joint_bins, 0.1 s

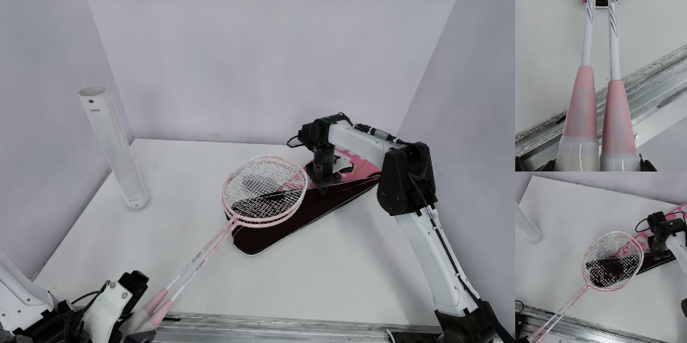R joints 28 146 135 -80 10 92, 440 -197 62, 6 -16 -99, 90 44 -2, 2. L joints -133 77 60 -86 -43 -108, -27 196 192, 61 -35 -71, -50 -86 -1, 49. Camera -174 7 670, 75 1 -66, 3 -100 2

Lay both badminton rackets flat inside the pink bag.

128 128 128 128 128 128 0 128 128 128 128 128 128 17
